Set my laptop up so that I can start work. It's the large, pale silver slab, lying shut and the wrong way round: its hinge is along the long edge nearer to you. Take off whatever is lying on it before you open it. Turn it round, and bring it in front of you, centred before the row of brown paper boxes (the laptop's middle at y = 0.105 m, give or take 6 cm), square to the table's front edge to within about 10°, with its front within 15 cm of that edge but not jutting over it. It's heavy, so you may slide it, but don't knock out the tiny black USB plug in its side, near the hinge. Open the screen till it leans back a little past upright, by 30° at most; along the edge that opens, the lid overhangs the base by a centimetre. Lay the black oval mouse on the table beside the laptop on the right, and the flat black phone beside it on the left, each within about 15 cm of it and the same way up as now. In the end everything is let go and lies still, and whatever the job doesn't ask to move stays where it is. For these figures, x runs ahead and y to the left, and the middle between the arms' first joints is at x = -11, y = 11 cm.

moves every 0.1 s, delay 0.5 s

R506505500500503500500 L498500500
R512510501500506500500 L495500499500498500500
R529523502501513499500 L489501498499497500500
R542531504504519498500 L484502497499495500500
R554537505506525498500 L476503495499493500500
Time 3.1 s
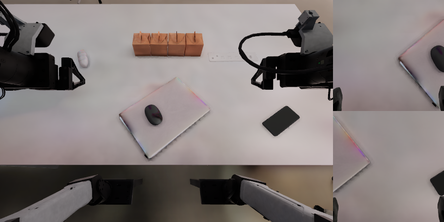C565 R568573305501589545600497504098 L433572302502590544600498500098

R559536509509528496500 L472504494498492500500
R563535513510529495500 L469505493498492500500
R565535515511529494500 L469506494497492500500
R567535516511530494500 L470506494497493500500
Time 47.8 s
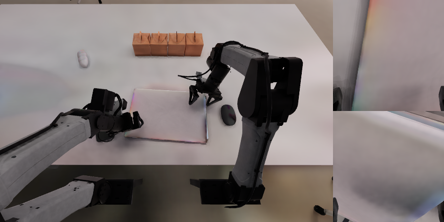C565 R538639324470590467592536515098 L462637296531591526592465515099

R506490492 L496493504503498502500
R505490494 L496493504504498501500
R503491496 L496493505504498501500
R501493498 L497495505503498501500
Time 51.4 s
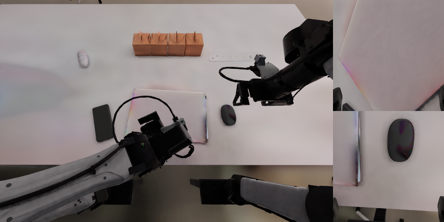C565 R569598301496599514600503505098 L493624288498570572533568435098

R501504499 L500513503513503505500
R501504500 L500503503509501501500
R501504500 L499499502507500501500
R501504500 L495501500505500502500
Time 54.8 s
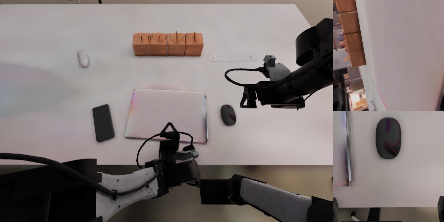C565 R572597300500599515600500503098 L502634288503540592494592461098

L505418518518495488500
L506414522517495487500
L507410529517496485500
L508406533518497484500
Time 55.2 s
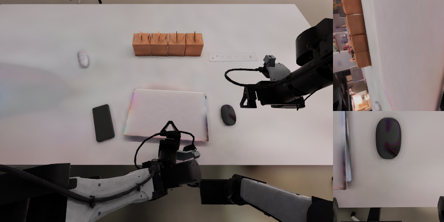C565 R572597300500599515600500503098 L502627288506537593491593463098

L509408539518499484500
L511411544518500485500
L512417548518502486500
L512421550518504487500
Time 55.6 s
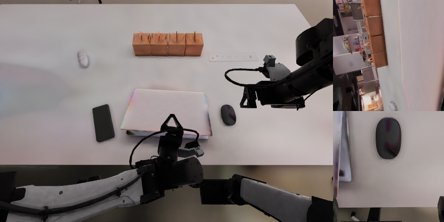C565 R572597300500599515600500503098 L503611291507528596491596473098

L512432554516505490500
L513441556513506492500
L512449560511506494500
L511455561510506495500
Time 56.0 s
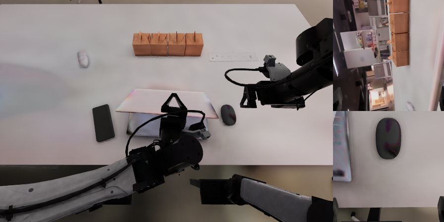C565 R572597300500599515600500503098 L504593303505516599495599485098

L510463561510506495500
L509470561509505495500
L507477556509504496500
L506482553508504497500
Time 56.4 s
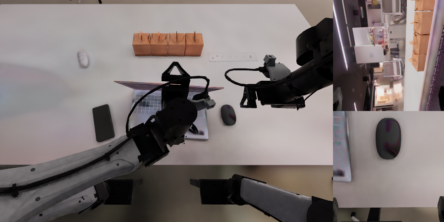C565 R572597300500599515600500503098 L505580321504507600497600493098

L505487544508504497500
L503490539507503497500
L502491531506503497500
L501492526506502498500
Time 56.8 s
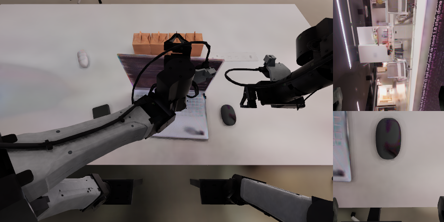C565 R572597300500599515600500503098 L506575341503504600498600496098

L500492518505502498500
L499491512505502498500
L499490508504502498500
L499490507504502498500
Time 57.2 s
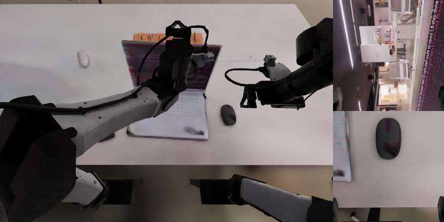C565 R572597300500599515600500503098 L507576353503502600499600498098

L499495494500503500500
L499500481496503502500
L493501462492503501500
L486496446489501499500
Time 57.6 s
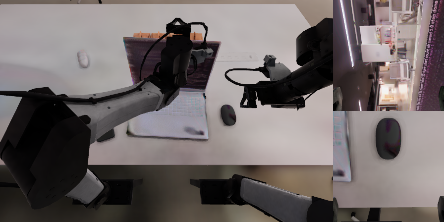C565 R572597300500599515600500503098 L507576356502501600499600499098

L468493450485497491500
L450497463480491486500
L429513478473485482500
L416529486467481481500
L415533482465479477500
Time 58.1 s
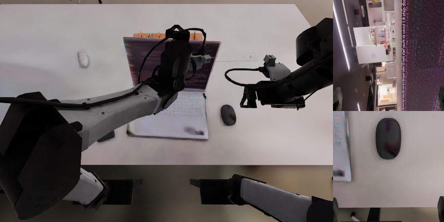C565 R572597300500599515600500503098 L505580348503511599493599489098

L420530474465478473500
L428526463467475469500
L432524456468472466500
L438525449469469464500
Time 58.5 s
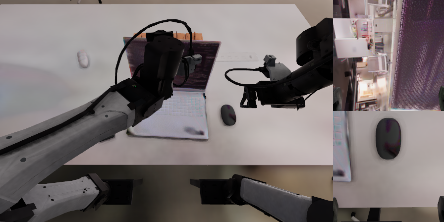C565 R572597300500599515600500503098 L487579339492531595510595470098

L442525444469466463500
L449524438471463462500
L456522435473460461500
L463520434474459462500
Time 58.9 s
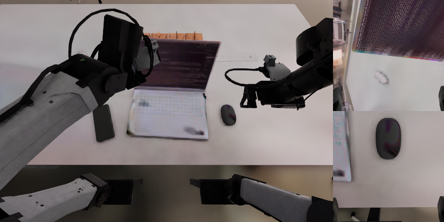C565 R572597300500599515600500503098 L460585332478562575544575451098

L469516435476458463500
L483510448481466469500
L494508461485475474500
L506506477491486481500
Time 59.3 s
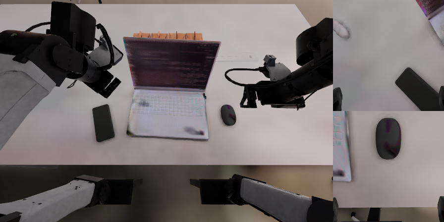C565 R572597300500599515600500503098 L437592317477586545582542462098

L510503488495494487500
L510500495499497491500
L508499498500498493500
L506499500501499494500
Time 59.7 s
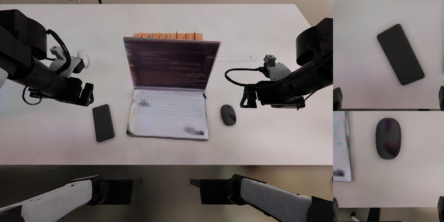C565 R572597300500599515600500503098 L425596300489598519599512495098

L505499500501499495500
L504499500501499496500
L503499500
hold
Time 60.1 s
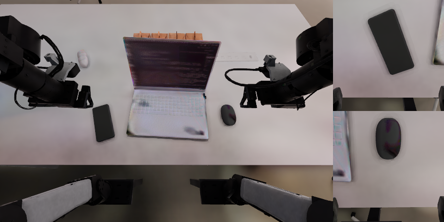C565 R572597300500599515600500503098 L427596298495599515600506499098

hold
hold
hold
hold
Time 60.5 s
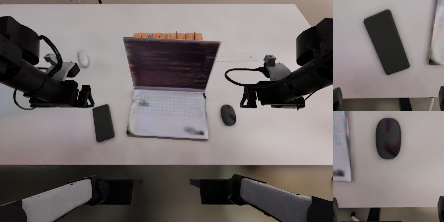C565 R572597300500599515600500503098 L428596298499599516600501500098

hold
hold
hold
hold
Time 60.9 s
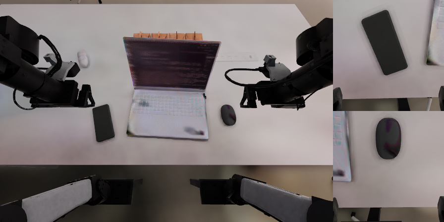C565 R572597300500599515600500503098 L428596298500599516600500500098

hold
hold
hold
hold
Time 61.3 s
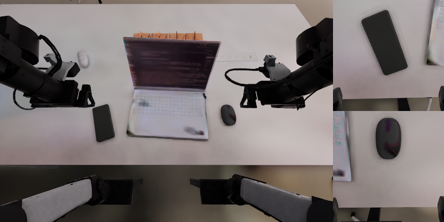C565 R572597300500599515600500503098 L428596298500599516600500500098

hold
hold
hold
hold
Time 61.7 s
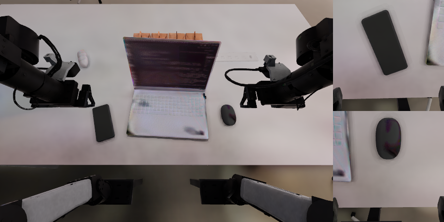C565 R572597300500599515600500503098 L428596298500599516600500500098

done
